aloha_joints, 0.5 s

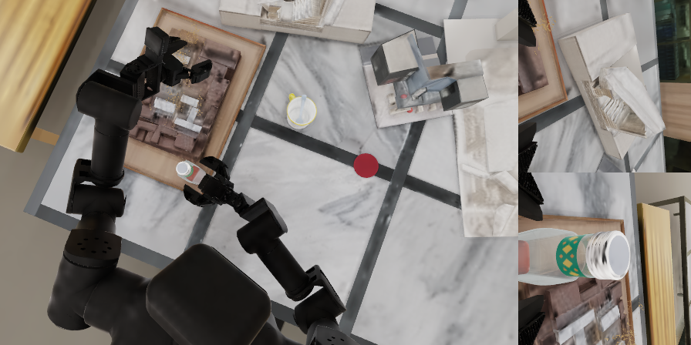R joints -10 -10 57 -110 5 40 28, 263 242 113, 14 86 -49, 99 -16 0, 82. L joints -20 29 7 -113 20 70 -23, 596 320 263, 80 -26 -54, -29 -96 3, 82. Camera 239 -10 1115, 11 5 -99, 37 -93 0
[-0.349, 0.510, 0.125, -1.971, 0.351, 1.223, -0.400, 1.00, -0.168, -0.176, 0.998, -1.915, 0.079, 0.696, 0.484, 1.00]

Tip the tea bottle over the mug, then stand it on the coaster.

[-0.349, 0.510, 0.125, -1.971, 0.351, 1.223, -0.400, 1.00, -0.203, -0.158, 1.030, -1.860, 0.046, 0.680, 0.448, 1.00]
